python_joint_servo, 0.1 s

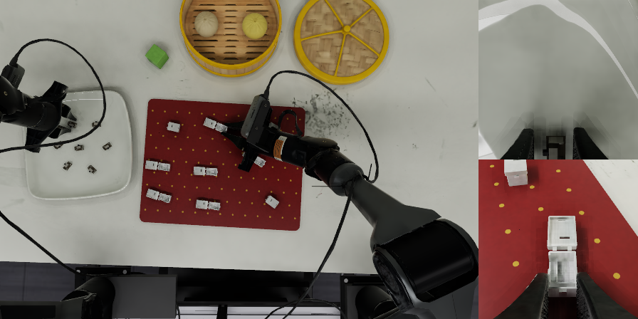R joints 24 125 -60 -66 -42 32, 365 28 15, 28 81 -52, 95 -32 -1, 15. L joints 12 115 -77 -1 56 -55, 368 387 22, 0 -1 -100, 94 -35 0, 20. Camera 267 6 696, 5 0 -100, 3 -100 1
right.servo_j([0.424, 2.177, -1.049, -1.145, -0.726, 0.550])
right.gripper.move(0.015)
left.servo_j([0.212, 2.004, -1.340, -0.020, 0.978, -0.959])
left.gripper.move(0.020)

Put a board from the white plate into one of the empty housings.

right.servo_j([0.424, 2.177, -1.050, -1.145, -0.726, 0.550])
right.gripper.move(0.006)
left.servo_j([0.211, 2.004, -1.340, -0.020, 0.978, -0.963])
left.gripper.move(0.021)
